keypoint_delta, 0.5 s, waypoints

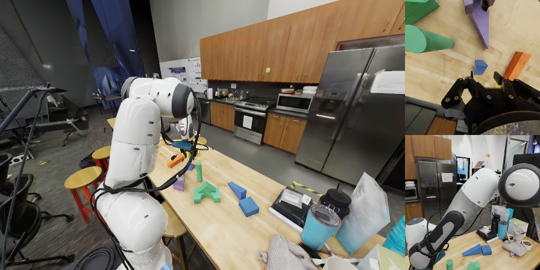R -125 586 822, 0 100 3, -91 -1 42, 62. Camera 688, -2 44 90, 100 5 0

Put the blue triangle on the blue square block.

R502569511503498488496500494
